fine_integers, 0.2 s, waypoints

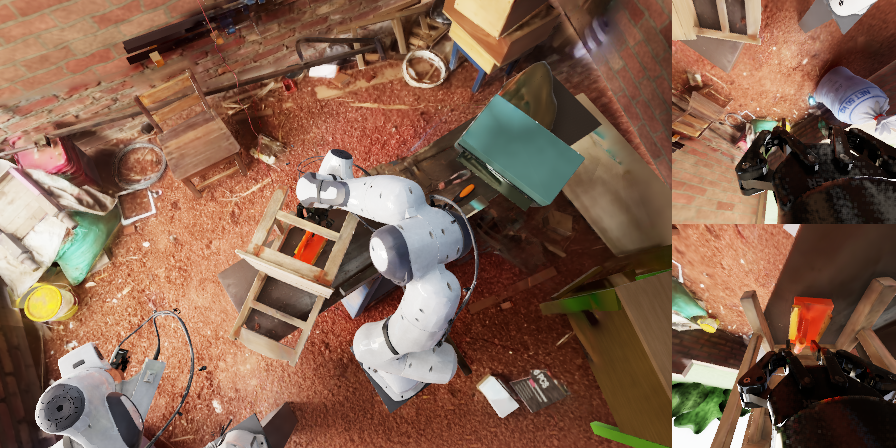R 482 -276 96, -19 51 -84, -88 -47 -9, 40. L 326 321 408, 19 18 -97, -68 73 0, 62. Camera 106 -148 1389, 25 -16 -95, -54 -84 0
48192,-27559,9557,-23422,13583,6264,4037,32645,32121,40850,-10595,26930,1460,6169

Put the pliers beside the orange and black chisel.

48715,-29861,11178,-22918,15658,6412,3988,32660,32104,40836,-10578,26924,1464,6172
